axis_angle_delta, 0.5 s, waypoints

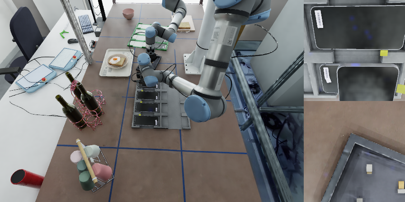R 427 28 28, 0 0 -100, 100 9 0, 7. L 443 280 86, -1 -35 -94, 100 -1 -1, 76. Camera 369 1127 995, 3 -58 -82, -100 -4 -1

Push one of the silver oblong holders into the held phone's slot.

right position: -0.5 11.0 7.0; rotation: -0.05 0.05 -1.00 5.5; gripper: 0.6
left position: 0.0 0.0 0.0; gripper: 3.6
